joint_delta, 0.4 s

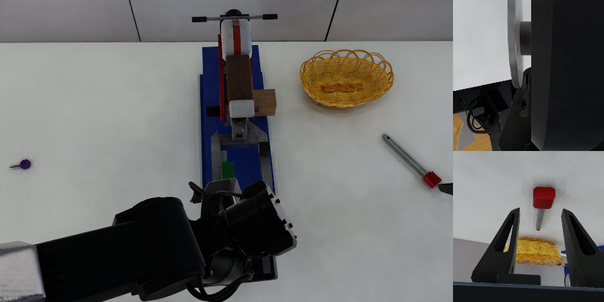R joints -19 103 -53 23 24 127, 310 -367 43, 39 28 -88, -60 80 -1, 40. L joints -66 109 -86 46 -3 -71, 146 -19 104, 9 -36 -93, 6 -93 37, 22. Camera 37 12 684, 45 1 -89, 2 -100 0

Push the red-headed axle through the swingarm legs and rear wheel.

R527537540416495523498 L450574379618636474478
